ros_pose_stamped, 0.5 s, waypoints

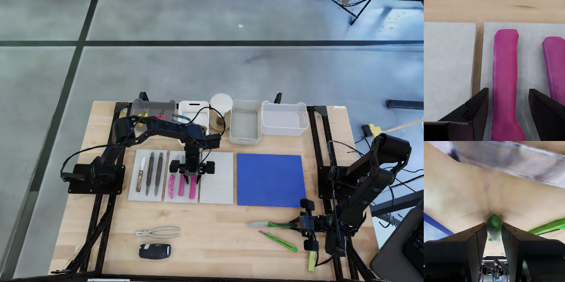R -167 -282 11, 3 65 -76, -100 5 0, 18. L -4 110 19, -64 1 -77, 2 100 0, 34. Camera -290 25 1024, 43 1 -90, 2 -100 0
right_pose: {position: {x: -0.1671, y: -0.2819, z: 0.0110}, orientation: {x: -0.648, y: 0.677, z: 0.240, w: 0.252}}
right_gripper: {position: 0.0179}
left_pose: {position: {x: -0.0038, y: 0.1101, z: 0.0191}, orientation: {x: -0.009, y: -0.940, z: -0.003, w: 0.342}}
left_gripper: {position: 0.0336}

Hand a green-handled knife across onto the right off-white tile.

right_pose: {position: {x: -0.1645, y: -0.2559, z: 0.0572}, orientation: {x: -0.601, y: 0.726, z: 0.214, w: 0.255}}
right_gripper: {position: 0.0000}
left_pose: {position: {x: -0.0150, y: 0.0893, z: 0.0707}, orientation: {x: 0.040, y: -0.932, z: 0.025, w: 0.360}}
left_gripper: {position: 0.0450}
